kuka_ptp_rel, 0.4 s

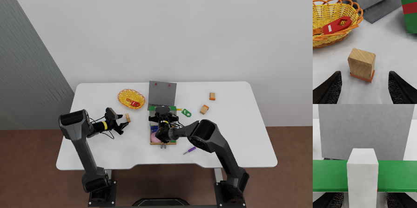R joints 58 126 -68 79 -51 -39, 399 6 84, 87 0 -49, 0 -100 0, 43. L joints 19 121 -41 77 -58 -17, 368 235 42, 56 -66 -50, -76 -65 0, 56. Camera -156 42 1027, 54 0 -84, 1 -100 0

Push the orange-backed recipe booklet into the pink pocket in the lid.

R: PTP_REL {A1 -0.09, A2 -0.02, A3 -0.02, A4 0.17, A5 0.02, A6 -0.23}
R: GRIP(30.6)
L: GRIP(57.0)
